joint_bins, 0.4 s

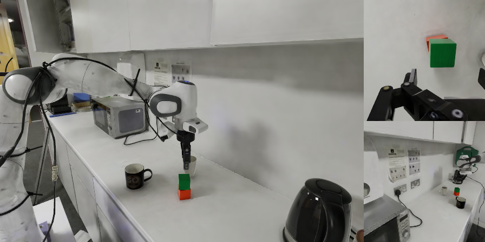R joints -6 15 -24 -98 9 112 6, 566 -291 171, 4 2 -100, 62 78 4, 87. Camera 87 -786 577, 64 70 -30, 74 -67 3

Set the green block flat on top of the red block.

128 128 128 127 128 129 129 255
